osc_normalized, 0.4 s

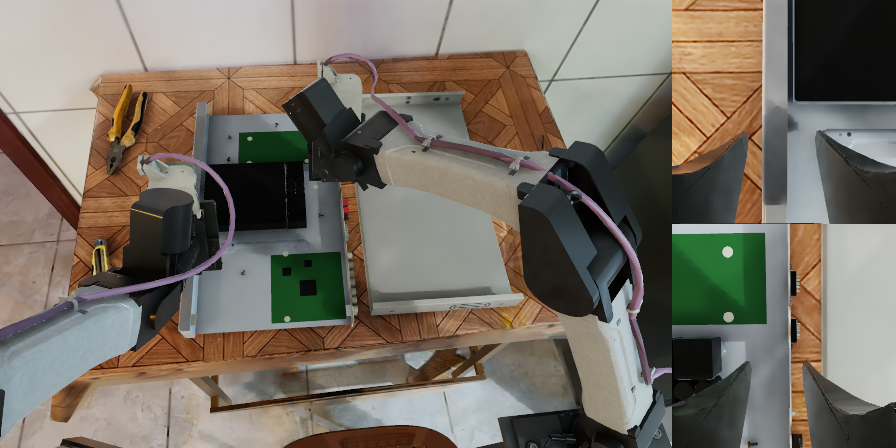R 454 2 57, 70 -2 -71, -3 -100 -1, 38. L 333 230 44, 78 -2 -62, -2 -100 0, 51. Camera -15 72 704, 48 -9 -87, -10 -99 4

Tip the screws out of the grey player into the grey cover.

[0.009, 0.001, -0.039, -0.004, 0.002, 0.000, 0.14, 0.004, -0.001, -0.037, -0.001, -0.004, 0.000, -0.15]
